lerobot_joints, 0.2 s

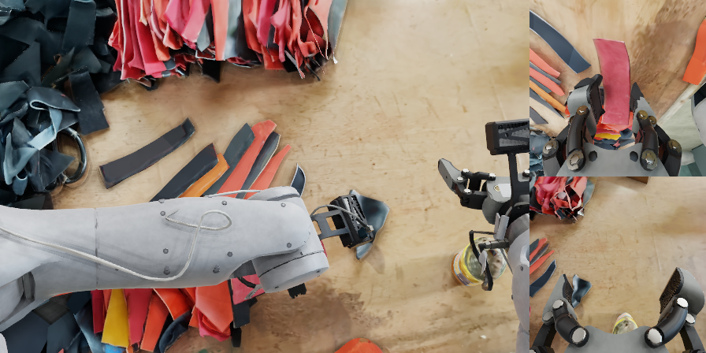R joints -88 -80 92 -125 -76 -3 63, 462 -237 205, 81 14 -57, 16 -99 -2, 121. L joints 11 -69 10 -99 17 14 -70, 318 21 90, 2 -6 -100, -92 -40 1, 34. Camera 191 50 1025, 27 1 -96, 4 -100 0
{"right_j1.pos": -88.4, "right_j2.pos": -80.1, "right_j3.pos": 92.5, "right_j4.pos": -125.4, "right_j5.pos": -76.5, "right_j6.pos": -3.4, "right_j7.pos": 63.0, "right_grip.pos": 100, "left_j1.pos": 10.7, "left_j2.pos": -69.2, "left_j3.pos": 9.8, "left_j4.pos": -98.7, "left_j5.pos": 17.0, "left_j6.pos": 13.9, "left_j7.pos": -70.4, "left_grip.pos": 29}

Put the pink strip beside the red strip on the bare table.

{"right_j1.pos": -88.4, "right_j2.pos": -80.1, "right_j3.pos": 92.5, "right_j4.pos": -125.4, "right_j5.pos": -76.5, "right_j6.pos": -3.4, "right_j7.pos": 63.0, "right_grip.pos": 100, "left_j1.pos": 11.6, "left_j2.pos": -73.5, "left_j3.pos": 11.0, "left_j4.pos": -99.8, "left_j5.pos": 17.8, "left_j6.pos": 18.2, "left_j7.pos": -70.7, "left_grip.pos": 27}
